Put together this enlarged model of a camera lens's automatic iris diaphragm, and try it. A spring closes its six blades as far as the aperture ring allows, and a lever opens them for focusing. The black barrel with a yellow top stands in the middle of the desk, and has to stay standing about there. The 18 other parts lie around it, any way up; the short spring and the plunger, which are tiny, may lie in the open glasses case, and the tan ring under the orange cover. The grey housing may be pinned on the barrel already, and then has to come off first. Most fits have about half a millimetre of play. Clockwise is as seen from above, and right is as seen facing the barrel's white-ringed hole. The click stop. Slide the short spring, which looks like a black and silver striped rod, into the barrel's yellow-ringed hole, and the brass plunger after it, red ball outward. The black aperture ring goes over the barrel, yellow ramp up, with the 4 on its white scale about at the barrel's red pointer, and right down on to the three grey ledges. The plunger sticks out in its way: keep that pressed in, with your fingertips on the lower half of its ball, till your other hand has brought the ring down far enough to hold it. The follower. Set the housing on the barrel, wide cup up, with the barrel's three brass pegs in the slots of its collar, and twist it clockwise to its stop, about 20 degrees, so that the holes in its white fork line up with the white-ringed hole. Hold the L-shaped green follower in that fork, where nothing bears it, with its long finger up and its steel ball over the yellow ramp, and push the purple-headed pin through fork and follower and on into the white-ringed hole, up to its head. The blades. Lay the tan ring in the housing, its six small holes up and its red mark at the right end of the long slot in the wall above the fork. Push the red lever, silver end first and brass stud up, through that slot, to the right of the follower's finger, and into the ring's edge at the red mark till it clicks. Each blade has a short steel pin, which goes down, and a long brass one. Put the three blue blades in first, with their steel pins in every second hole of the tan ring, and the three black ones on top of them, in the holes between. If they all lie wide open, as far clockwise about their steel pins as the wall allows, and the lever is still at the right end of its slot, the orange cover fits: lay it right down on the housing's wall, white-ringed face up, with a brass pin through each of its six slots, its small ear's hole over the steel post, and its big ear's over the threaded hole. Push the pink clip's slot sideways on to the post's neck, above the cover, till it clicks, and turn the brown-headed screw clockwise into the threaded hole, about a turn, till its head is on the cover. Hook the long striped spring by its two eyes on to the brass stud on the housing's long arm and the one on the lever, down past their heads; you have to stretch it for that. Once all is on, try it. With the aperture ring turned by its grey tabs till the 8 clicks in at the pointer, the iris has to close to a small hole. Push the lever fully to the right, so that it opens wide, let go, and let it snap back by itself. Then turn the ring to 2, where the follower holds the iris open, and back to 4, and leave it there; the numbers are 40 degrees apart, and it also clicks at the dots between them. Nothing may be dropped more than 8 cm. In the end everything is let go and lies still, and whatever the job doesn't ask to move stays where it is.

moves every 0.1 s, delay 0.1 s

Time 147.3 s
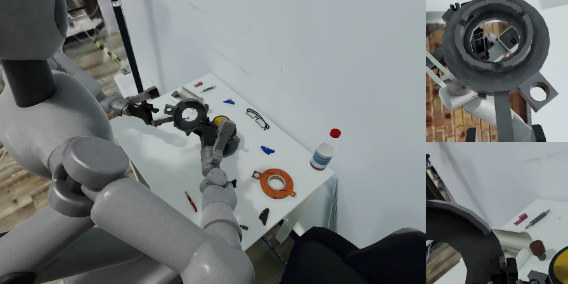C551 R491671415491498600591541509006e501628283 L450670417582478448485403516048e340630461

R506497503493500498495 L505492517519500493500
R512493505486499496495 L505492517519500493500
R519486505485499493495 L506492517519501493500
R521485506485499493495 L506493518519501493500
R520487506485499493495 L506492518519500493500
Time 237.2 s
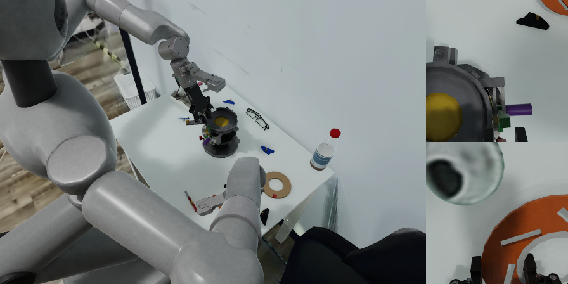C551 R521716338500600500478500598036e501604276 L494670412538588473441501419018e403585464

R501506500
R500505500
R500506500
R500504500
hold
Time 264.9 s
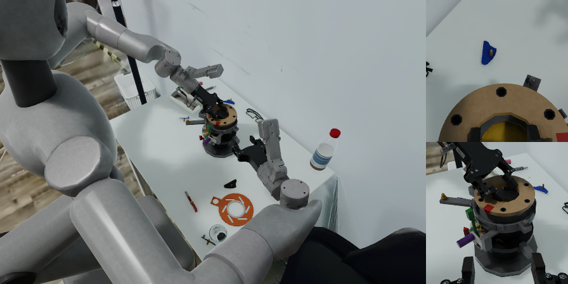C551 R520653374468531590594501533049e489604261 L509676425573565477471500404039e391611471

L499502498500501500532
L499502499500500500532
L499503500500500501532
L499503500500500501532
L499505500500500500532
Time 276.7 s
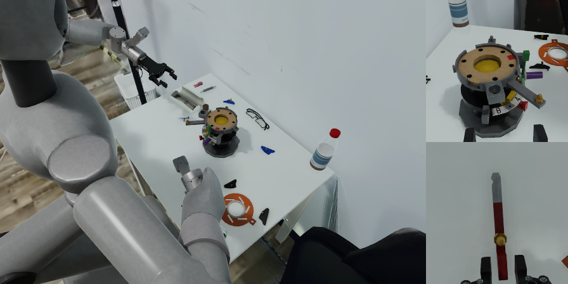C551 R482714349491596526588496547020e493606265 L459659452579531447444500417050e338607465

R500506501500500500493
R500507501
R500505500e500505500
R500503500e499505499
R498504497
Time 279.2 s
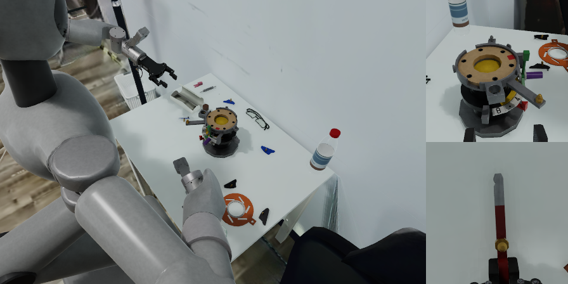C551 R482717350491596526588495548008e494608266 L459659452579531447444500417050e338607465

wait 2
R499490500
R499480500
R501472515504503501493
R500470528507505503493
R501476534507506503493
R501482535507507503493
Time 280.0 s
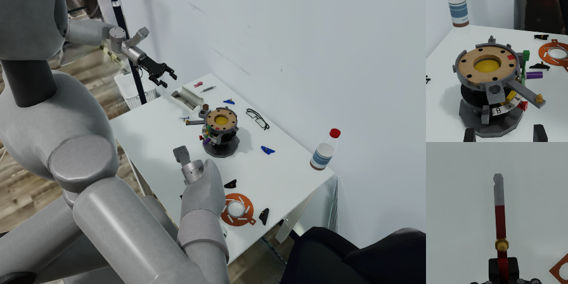C551 R481706357488594532590497543008e493606265 L459659452579531447444500417050e338607465

R500485535507507503493
R501491521504504502493
R502491520503505502493
R503486528504509504493
R504484533504510503493
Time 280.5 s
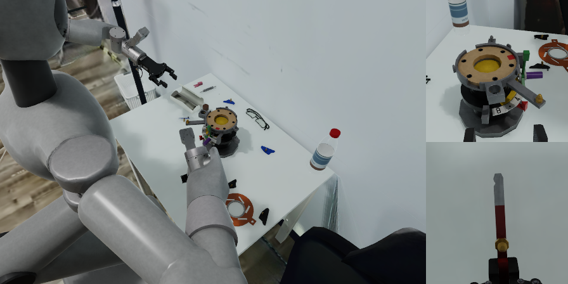C551 R481699371487590542595499531008e497607270 L459659452579531447444500417050e338607465

R503491519502505501493
R505489520501508502493
R510483528500516504493
R515481528499517501493
R515484521497517500493
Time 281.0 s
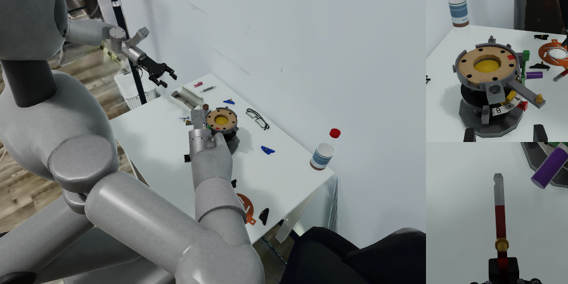C551 R485691384492588547600504509008e502607278 L459659452579531447444500417050e338607465

R516486514495517500493
R517487509493516499493
R518488503492515497493
R518488500492515496493
R511492501496509497493
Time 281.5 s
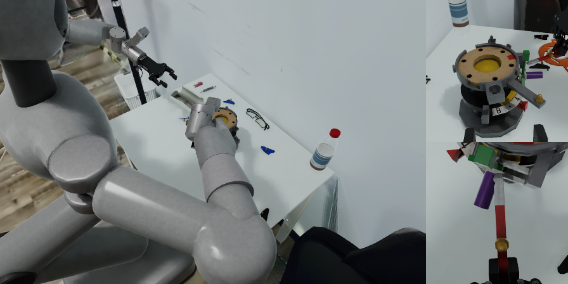C551 R493685388506593535597502476008e507606288 L459659452579531447444500417050e338607465

R505496502
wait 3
R501501501
R501501503501501500493
R501500505
R500501505501501501493
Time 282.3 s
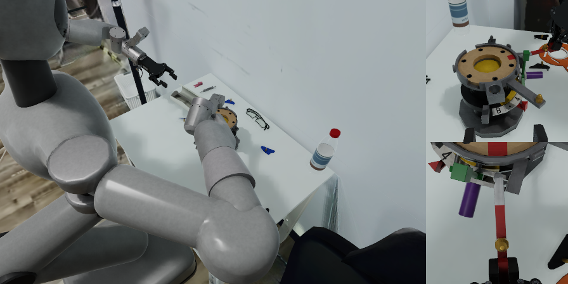C551 R495683389510594534596500471008e508605291 L459659452579531447444500417050e338607465

R500501503
hold
hold
hold
R500500502
R500500503
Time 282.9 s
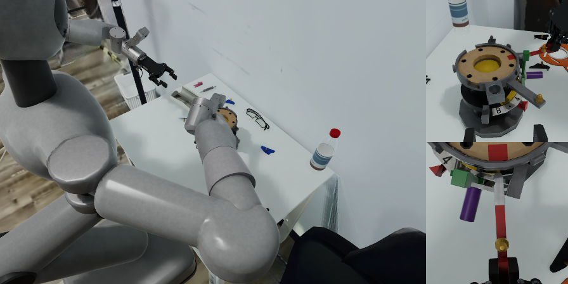C551 R496683390510593534595501470008e508605291 L459659452579531447444500417050e338607465

R499500504
R500500504
R501500504
R500500504
R500500504
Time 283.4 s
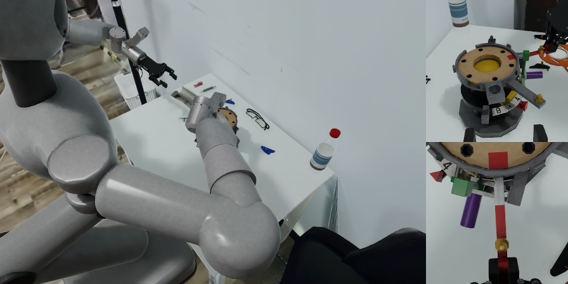C551 R496683391510593534595501470008e509605293 L459659452579531447444500417050e338607465

R501500504
R501500503
R500500503
R500500504
R500499504
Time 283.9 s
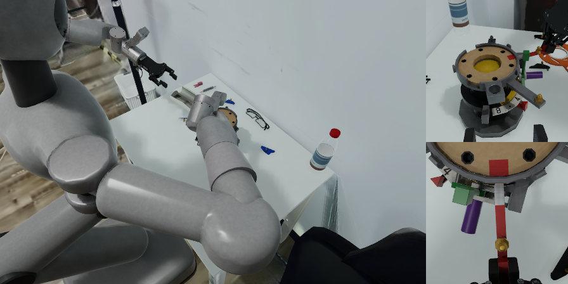C551 R496683393510593534595501470008e509605294 L459659452579531447444500417050e338607465

R500500503
hold
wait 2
R500500503499501500493
R500500505498503500493
R500500506498503500493
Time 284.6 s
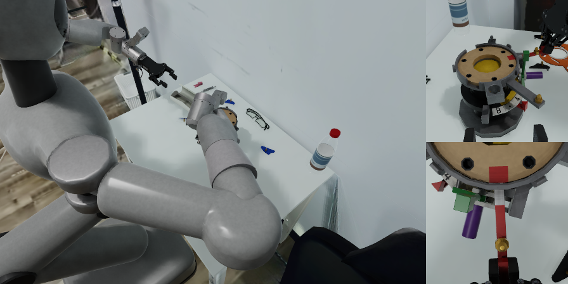C551 R496683394510594533595501468008e510605296 L459659452579531447444500417050e338607465

R501500506498503499493
R501501504
R501501504
R501501503
R501501502
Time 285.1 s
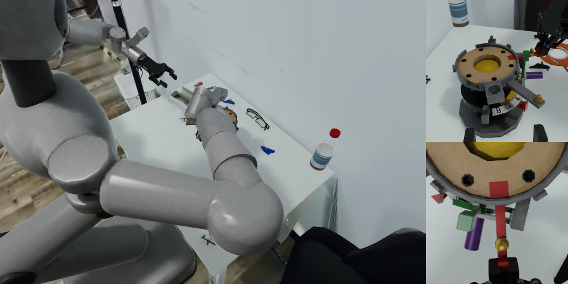C551 R497683397512594531594500465008e511605301 L459659452579531447444500417050e338607465

hold
hold
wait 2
R502500500500499500493
R504500500500497500493
R505500499500496500493
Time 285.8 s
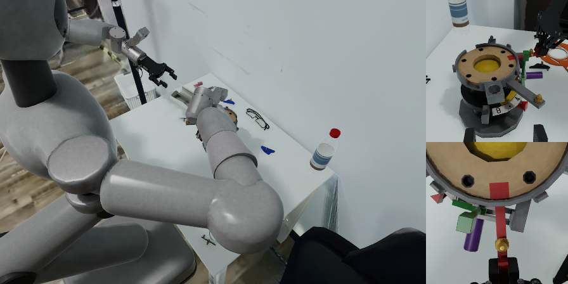C551 R497683397511594531594500467008e511605301 L459659452579531447444500417050e338607465

R506500499500496500493
R505499500
R503499500
R502499500
R502500501
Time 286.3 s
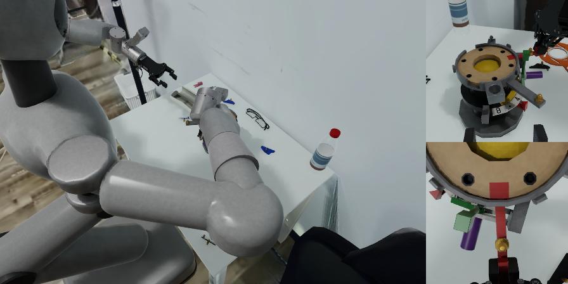C551 R498683397509595531596500472008e510605300 L459659452579531447444500417050e338607465

R502500501
R502499500
R502499500
R502500501
R502500501
R502499500
R502499501
R502500501
R502500500
R502499500501501500514
R502499501501501500507
R502500500500500500505
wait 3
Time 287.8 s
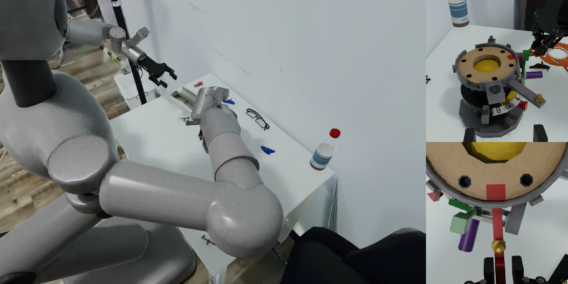C551 R499683397509594532596500471015e510604299 L459659452579531447444500417050e338607465

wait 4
R499489497
R498478493
R510474489502502499507
R521477486503504500507
R529491489504506502505
R534503495504507502500
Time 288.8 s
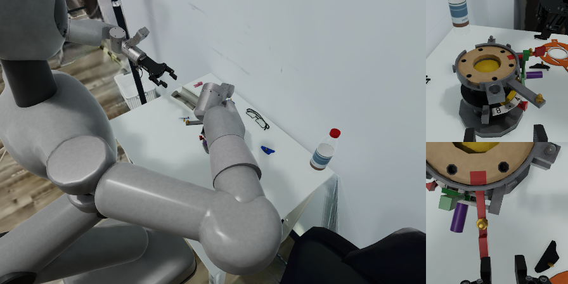C551 R503675392509594533595502469021e509602293 L459659452579531447444500417050e338607465

R536512494503508503500e496501488
R521508496502505502500e498497493
R522507497502505501500
R529509500504506501500
R535515497504508502500
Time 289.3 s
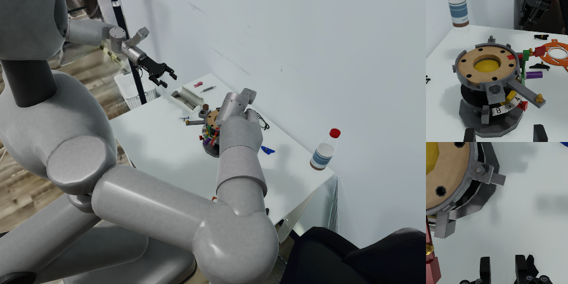C551 R517678392509592539591507460022e507602288 L459659452579531447444500417050e338607465

R520510497502504502500
R520511499502504501500
R527514503503506501500
R531518503504507501500
R517512502502504501500
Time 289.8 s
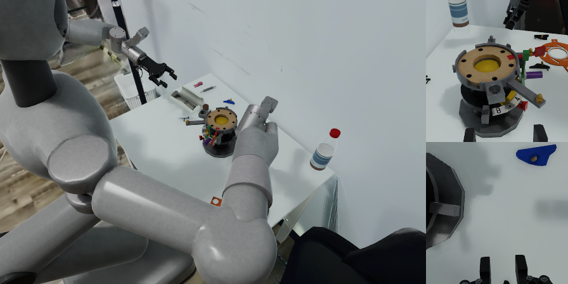C551 R531684392512589544587512451022e507605288 L459659452579531447444500417050e338607465

R516515503501503501500
R523518509504504500500
R527522509504506500500
R514515504501504500500
R511517509502503499500
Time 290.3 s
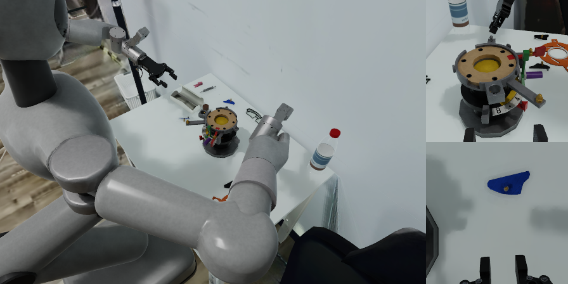C551 R543691395516586548582515445022e508609292 L459659452579531447444500417050e338607465

R516521515503504499500
R516526515503504500500
R510517511
R503515509500501499500
R502514512501501498500
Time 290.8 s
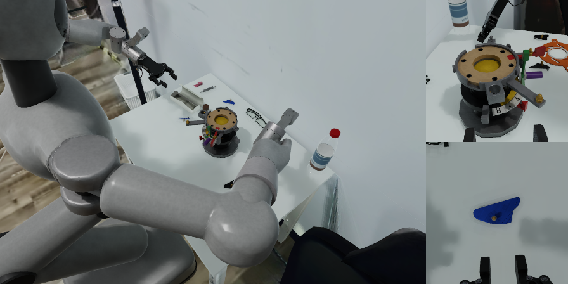C551 R550699402520584551579517441022e510613299 L459659452579531447444500417050e338607465

R500514512
R500512508500501499500
R500509508
R500508506501501500500
R501507505
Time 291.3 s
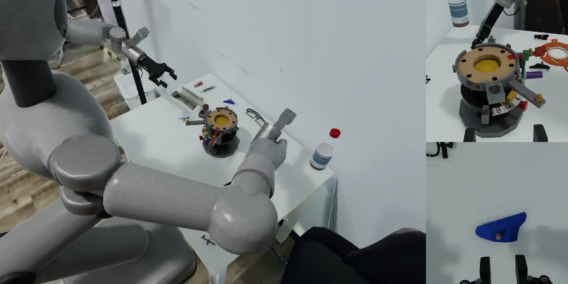C551 R551704407523582552579516440022e510616304 L459659452579531447444500417050e338607465

R500506504
R500505505
R500505505500500499500
R500505504
R499503502
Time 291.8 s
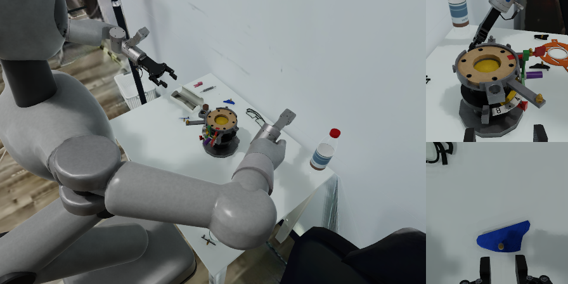C551 R552706409523582553578516440022e510617306 L459659452579531447444500417050e338607465

R499502500
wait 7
R502508504500501500495
R503513508500501500495
R503515508
R503512507
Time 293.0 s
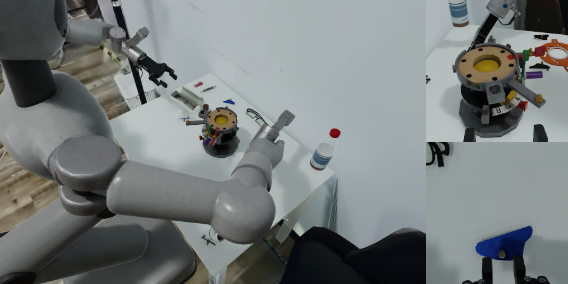C551 R553710411524582552578516439018e510619309 L459659452579531447444500417050e338607465

R503509505
R502507504
R502506504
R502506503
R502506503
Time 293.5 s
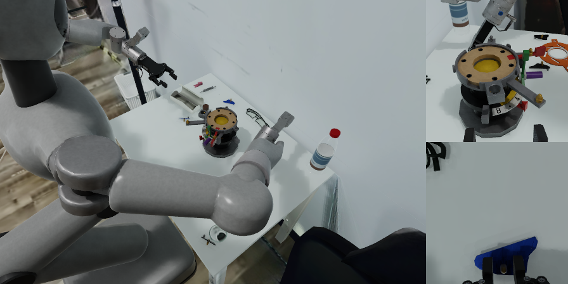C551 R554714414524582552578516439018e510622314 L459659452579531447444500417050e338607465

R501504502
R501503502500500500494
R502503502500500500494
R501502501
hold
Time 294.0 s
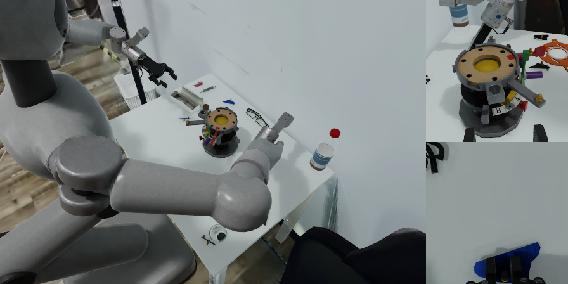C551 R554716415524582552578516439013e510623316 L459659452579531447444500417050e338607465

hold
hold
R502499500
R502499500
R502499499
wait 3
R501499500500500500488
R501499500500500500488
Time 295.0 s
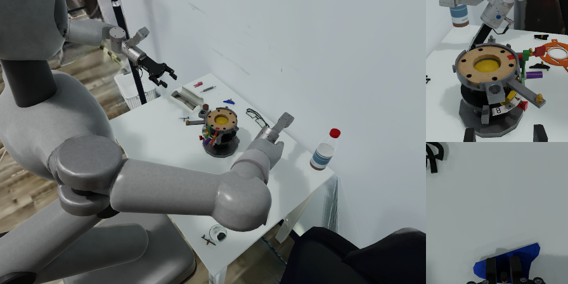C551 R554716415524582552578516439009e509623316 L459659452579531447444500417050e338607465

R502499500500500500495
hold
hold
hold
hold
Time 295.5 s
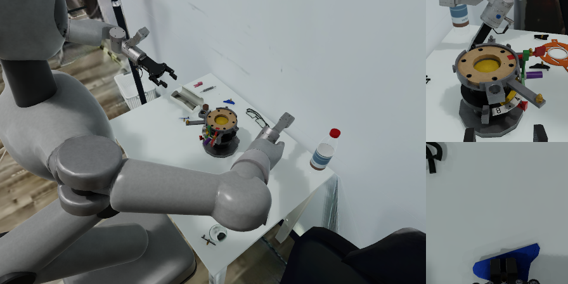C551 R555716415524582552578516439005e510622315 L459659452579531447444500417050e338607465

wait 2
R500491500
R500482500
R505470494
R510464488
R506459479500499500496
R498457473499497502496
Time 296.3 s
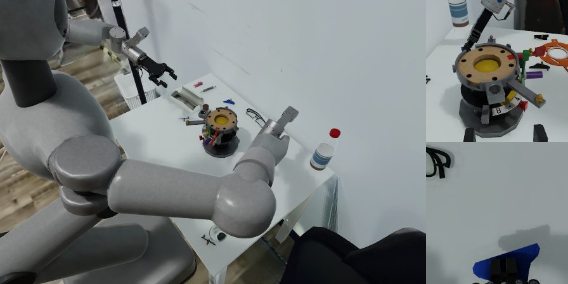C551 R555705411523583552579516440005e510617310 L459659452579531447444500417050e338607465

R483458479499495502496
R472459488499493501496
R462463495499491500496
R462465497499492498496
R459468499500491497496
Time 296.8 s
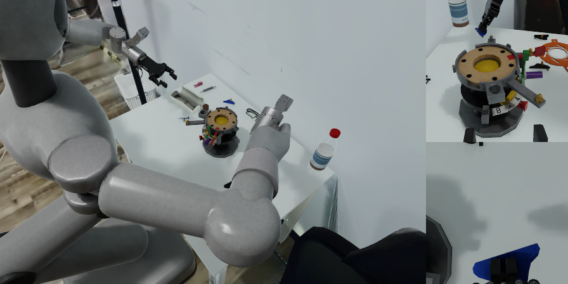C551 R542686403514585550585516450005e510608297 L459659452579531447444500417050e338607465

R457468501500490496496
R462474503500491496496
R467479505501492495496
R470483504501494496496
R469487508501494496496
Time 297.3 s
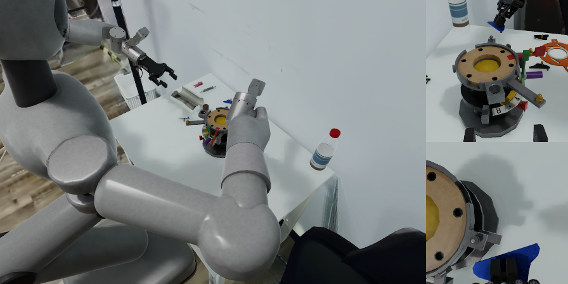C551 R522674404512585552593509463005e508603292 L459659452579531447444500417050e338607465

R469491512501494494496
R469494513501494495496
R479496508500496498496
R487501509500498499496
R489504511
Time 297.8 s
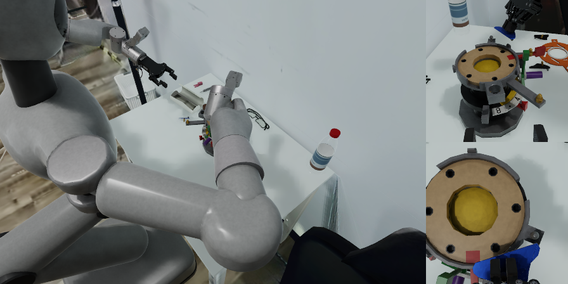C551 R509671409513584553596503471005e509603295 L459659452579531447444500417050e338607465

R487507510500499499496
R489507507
R490506506500499500496
R492505505
R493505503
